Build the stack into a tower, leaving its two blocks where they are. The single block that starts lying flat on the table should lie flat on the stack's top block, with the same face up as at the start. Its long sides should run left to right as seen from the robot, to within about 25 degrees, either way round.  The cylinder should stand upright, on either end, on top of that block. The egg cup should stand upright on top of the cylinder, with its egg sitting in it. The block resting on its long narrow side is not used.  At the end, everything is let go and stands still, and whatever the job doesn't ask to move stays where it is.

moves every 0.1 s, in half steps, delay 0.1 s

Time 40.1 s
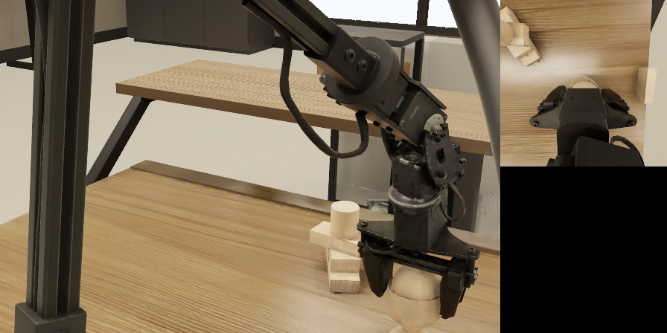C520 R535576374512597520417499555048

R500502500498498500460
R500500500500500500460
R500500500500500500460
R504474502500500498490
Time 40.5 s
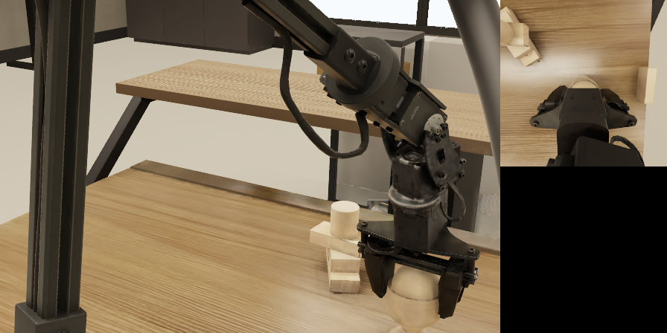C520 R535576374512597520417499555048

R506448504502500496490
R497422516502498496490
R494404532502496494490
R484404559502492494490
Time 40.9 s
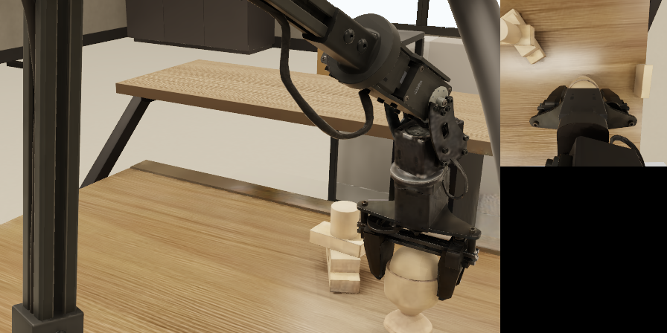C520 R534564377510598518417498555047

R475416581502488498490
R468434594502486498490
R464454594500488498490
R465476586500488498490
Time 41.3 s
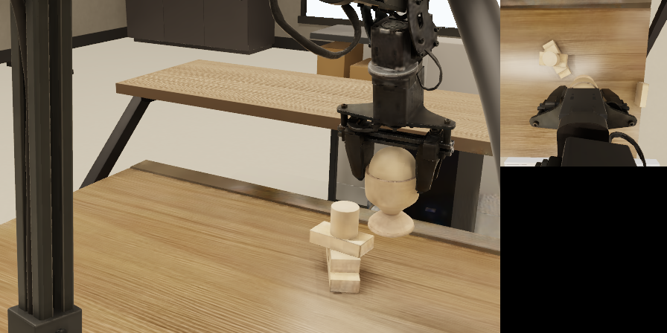C520 R530552391510597520414498550047

R469488578498486500490
R474498565498488500490
R479506555500490500490
R486510535500494498490
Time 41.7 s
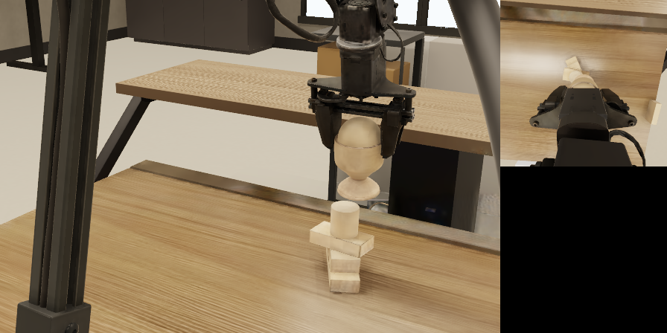C520 R525552405508598521410498543047

R492512526
R497504514
R500498508
R502492504
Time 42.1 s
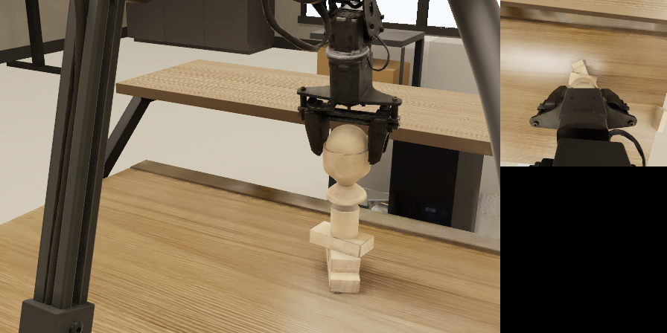C520 R524554407507598519409498542047

R502492506
R502492506
R502494504
R500496504
R500496502
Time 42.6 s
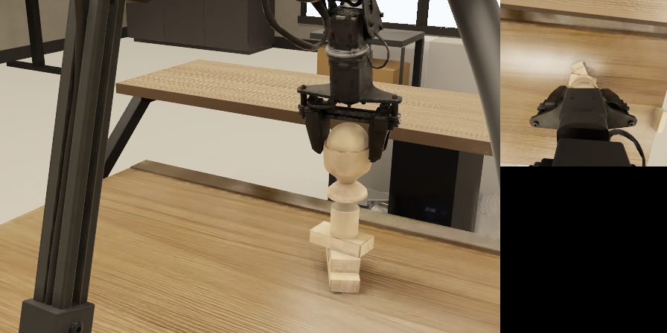C520 R524553407508598520409499542047

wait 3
R498510498
R496522496
R496524494
R494526494496498504490
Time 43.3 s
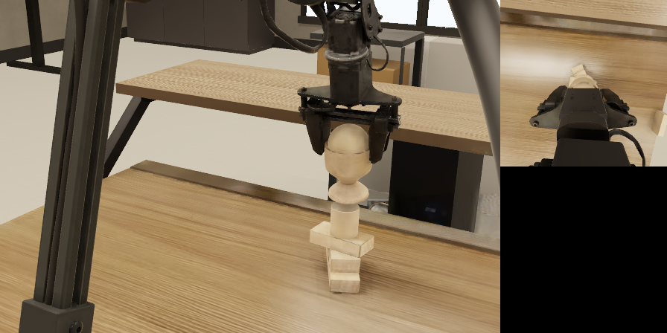C520 R524555408509597521409499542047

R496516498
R500510498
R498508498498500502514
R496508496498500502505
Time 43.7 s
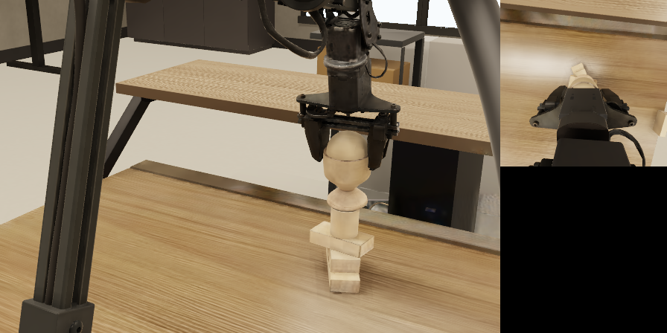C520 R524556408509597521409499542047

R498506496
R496508498
R498504498
R498504498
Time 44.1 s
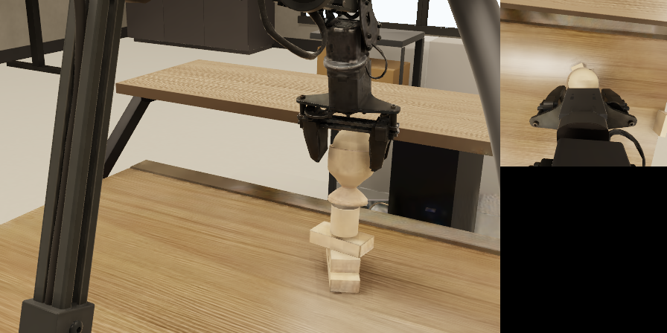C520 R524556408509597521409499542050

R500504498
hold
hold
hold
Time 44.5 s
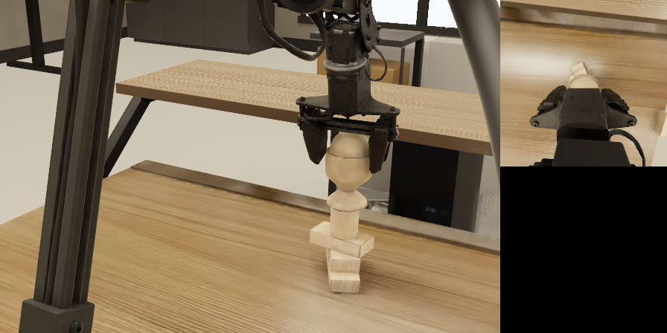C520 R524556407509597521409499542050

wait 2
R500478502502500498500
R498460502504500498500
R502444494
R505440488502502498500
R494438468
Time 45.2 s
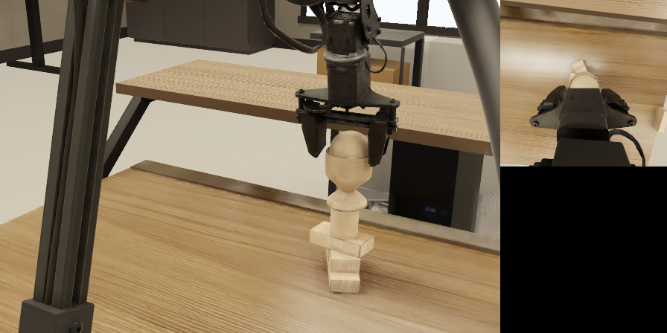C520 R523552406508598519409499542050

R479440449500502500500
R474448436500500500500
R474458434
R479470445
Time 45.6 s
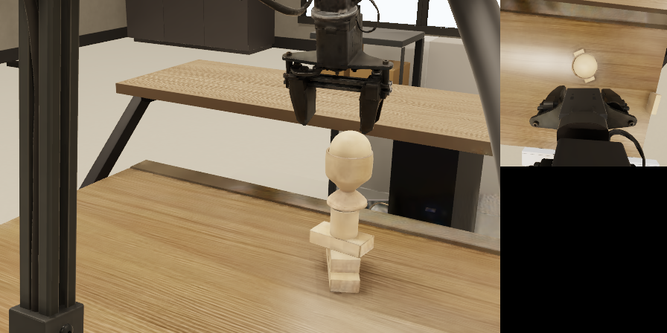C520 R519543397508598520410499543050

R483478455
R494486474
R499490488
R500492494
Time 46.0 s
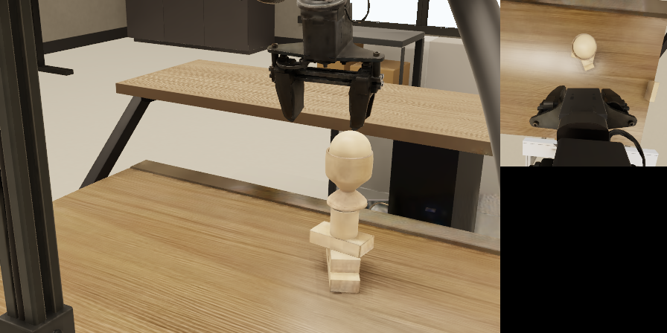C520 R516541392508597521410499543050

R502494494
R502494494
R500494496
R500496496
hold
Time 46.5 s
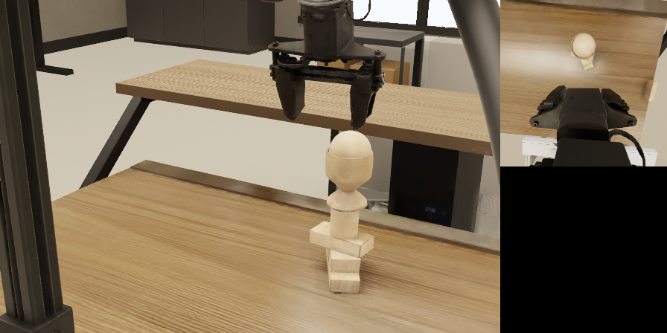C520 R516540391508598521410499543050

hold
hold
hold
hold
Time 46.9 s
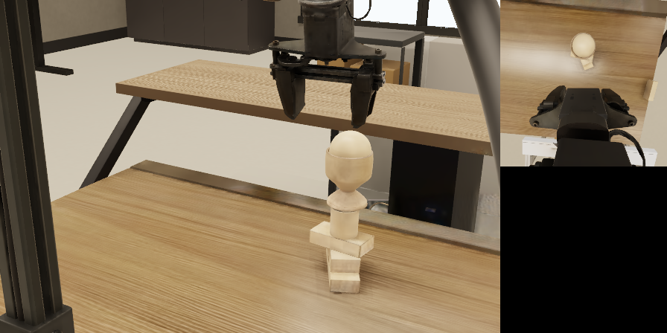C520 R517540391508597521410499543050

hold
hold
hold
hold
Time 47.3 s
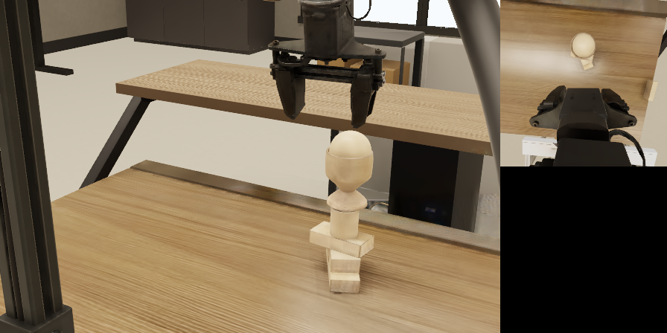C520 R517540391508597521410499543050

hold
hold
hold
hold
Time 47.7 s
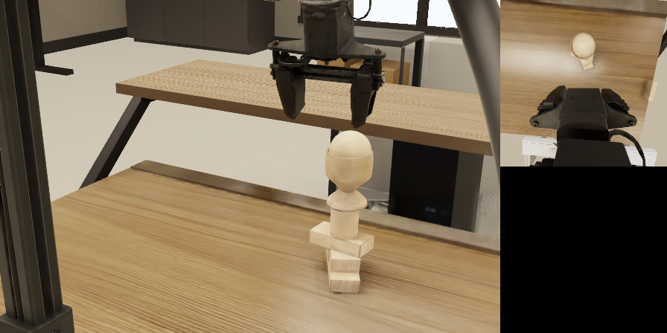C520 R517540391508597521410499543050

done
